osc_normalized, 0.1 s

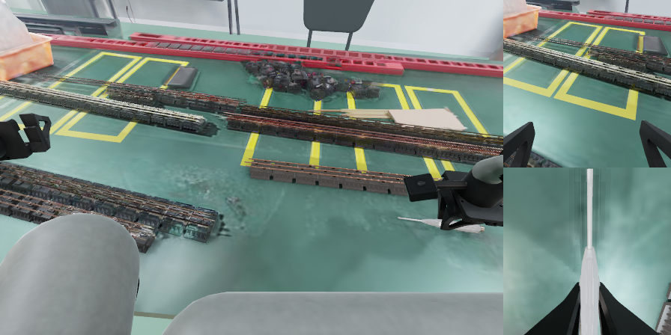R 325 -318 25, 1 -1 -100, 99 -16 1, 14. L 455 501 159, 95 17 -26, 18 -98 -1, 89. Base. Camera 65 59 442, 70 0 -72, 0 -100 0

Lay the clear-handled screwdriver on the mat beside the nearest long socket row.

[0.002, -0.001, -0.010, 0.000, 0.000, 0.000, 1.00, 0.000, 0.000, 0.000, 0.000, 0.000, 0.000, -0.98, 0.000, 0.000, 0.000]
